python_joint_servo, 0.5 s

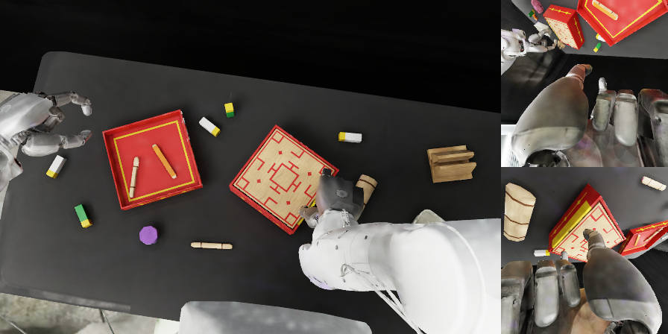R joints 124 8 -71 109 -8 -54 -28, 391 -71 114, 4 8 -100, -89 45 0, 57, tips -55 -61 199, -53 -129 199, -26 -77 96, -8 -80 90, 10 -87 79. L joints -1 -61 105 92 -98 27 17, 433 390 240, 18 -61 -77, 96 29 0, 29, tips -47 77 194, -46 114 194, -25 79 99, -6 81 93, 14 87 84. Camera 257 46 1030, 19 3 -98, 18 -98 0
right.servo_j([2.172, 0.148, -1.236, 1.906, -0.131, -0.937, -0.493])
right.gripper.move(0.057)
right.move_thumb(-0.055, -0.061, 0.199)
right.move_index(-0.053, -0.129, 0.199)
right.move_middle(-0.026, -0.077, 0.096)
right.move_ring(-0.008, -0.080, 0.090)
right.move_little(0.010, -0.087, 0.079)
left.servo_j([-0.012, -1.062, 1.837, 1.604, -1.712, 0.465, 0.294])
left.gripper.move(0.029)
left.move_thumb(-0.047, 0.077, 0.194)
left.move_index(-0.046, 0.114, 0.194)
left.move_middle(-0.025, 0.079, 0.099)
left.move_ring(-0.006, 0.081, 0.093)
left.move_little(0.014, 0.087, 0.084)

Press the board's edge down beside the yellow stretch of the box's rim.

right.servo_j([2.144, 0.142, -1.233, 1.883, -0.168, -0.933, -0.511])
right.gripper.move(0.059)
right.move_thumb(-0.055, -0.062, 0.199)
left.gripper.move(0.031)
left.move_thumb(-0.047, 0.077, 0.193)
left.move_index(-0.046, 0.113, 0.194)
